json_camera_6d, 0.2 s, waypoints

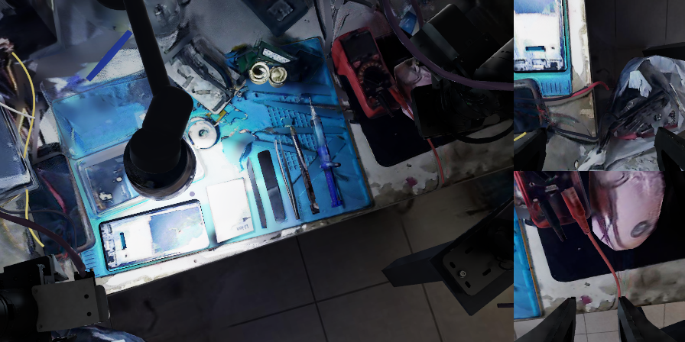R 255 -78 795, 0 7 100, 98 -19 2, 28. L -252 178 719, 23 17 96, 22 95 -22, 71. Camera 875, 0 -23 -97
{"right": {"position": [0.255, -0.078, 0.795], "rotation": [-0.187, -0.980, 0.072, 0.982, -0.187, 0.019], "gripper": 0.028}, "left": {"position": [-0.252, 0.178, 0.719], "rotation": [0.947, -0.263, -0.186, 0.220, 0.950, -0.220], "gripper": 0.071}}

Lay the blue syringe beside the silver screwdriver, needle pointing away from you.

{"right": {"position": [0.259, -0.087, 0.783], "rotation": [-0.209, -0.977, 0.050, 0.977, -0.206, 0.052], "gripper": 0.028}, "left": {"position": [-0.252, 0.178, 0.718], "rotation": [0.947, -0.262, -0.185, 0.221, 0.950, -0.219], "gripper": 0.070}}
